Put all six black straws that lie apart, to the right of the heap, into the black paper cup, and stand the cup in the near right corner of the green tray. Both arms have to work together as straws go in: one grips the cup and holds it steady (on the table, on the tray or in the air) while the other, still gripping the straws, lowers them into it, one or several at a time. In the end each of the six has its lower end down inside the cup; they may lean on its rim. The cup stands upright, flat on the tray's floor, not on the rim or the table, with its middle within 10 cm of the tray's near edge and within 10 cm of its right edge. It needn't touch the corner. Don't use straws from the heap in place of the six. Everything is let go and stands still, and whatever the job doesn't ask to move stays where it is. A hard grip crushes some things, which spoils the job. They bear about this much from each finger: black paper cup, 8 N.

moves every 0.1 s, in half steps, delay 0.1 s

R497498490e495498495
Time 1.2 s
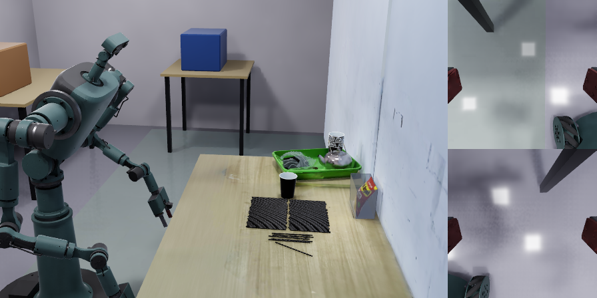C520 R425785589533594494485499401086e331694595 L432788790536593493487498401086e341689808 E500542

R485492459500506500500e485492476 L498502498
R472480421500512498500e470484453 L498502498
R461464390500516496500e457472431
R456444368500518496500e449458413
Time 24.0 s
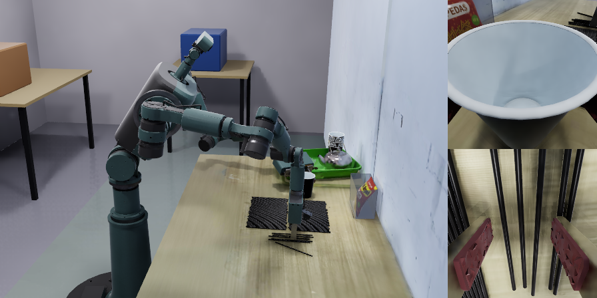C520 R559716634499600500485499401040e528601585 L581703715535534413407501463067e487685803 E500542

R500508500
R500510500
R500508500
R500504502
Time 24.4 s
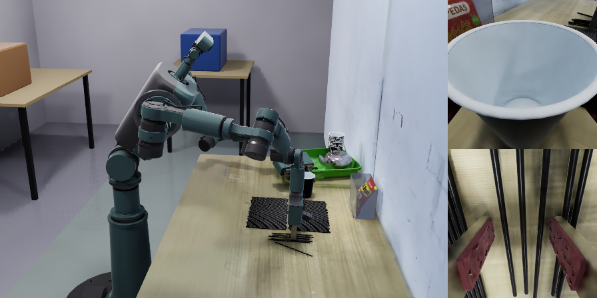C520 R559718635499600500485500401039e528602585 L581703715535534413407501463067e487685803 E500542

R500502500500500500473
R500502500500500500473
R500500500500500500487
hold
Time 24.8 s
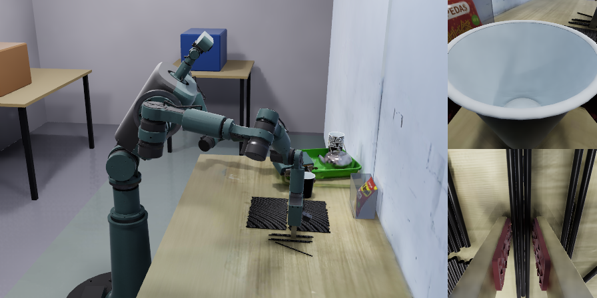C520 R559718635499600500485500401014e528602585 L581703715535534413407501463067e487685803 E500542

hold
hold
hold
R500502500500500500507
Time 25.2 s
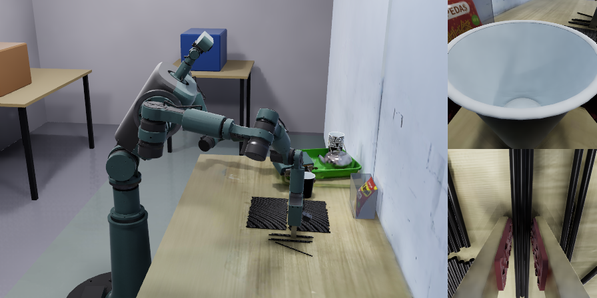C520 R559718635499600500485500401013e528602585 L581703715535534413407501463067e487685803 E500542

R500502500500500500507
R500500500500500500493
R500500502500500500491
hold
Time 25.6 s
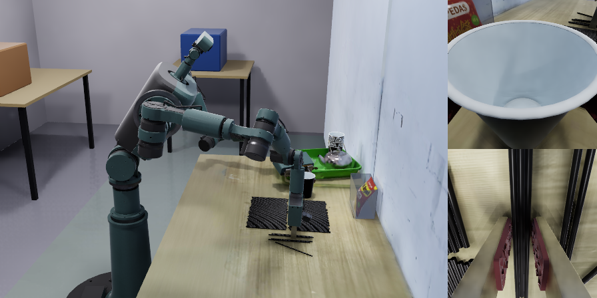C520 R559718635499600500485500401013e528602585 L581703715535534413407501463067e487685803 E500542

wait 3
R500498500
R500496500
R500490500
R502482500
R504476502500496490500
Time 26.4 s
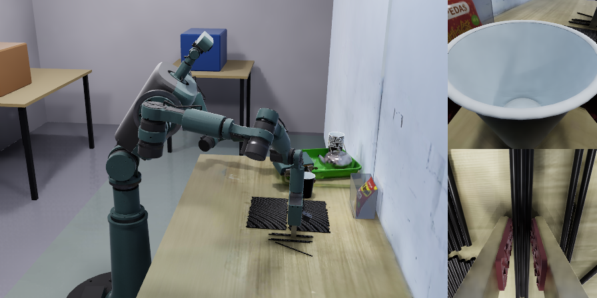C520 R559717635500600500485500401012e528601585 L581703715535534413407501463067e487685803 E500542

R504474504499494480500
R504472504499494476500
R504472506499494476500
R506472506499492478500
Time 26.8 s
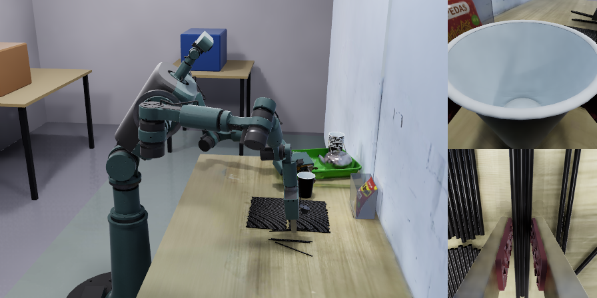C520 R560712635514599499487501401012e526594585 L581703715535534413407501463067e487685803 E500542

R506472504499492478500
R506470504499494476500
R506470506497492476500
R504472506497492478500
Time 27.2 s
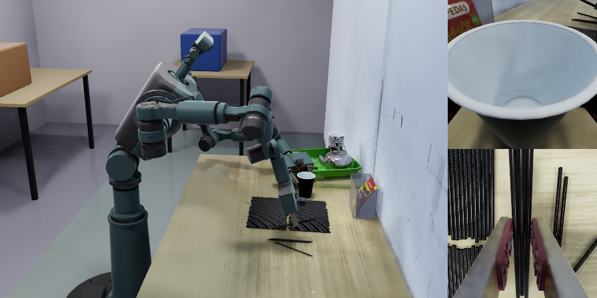C520 R561706636531595499492502400012e524587586 L581703715535534413407501463067e487685803 E500542

R504472504499492478500
R506472506499494476500
R504472506499494476500
R504472506499492478500
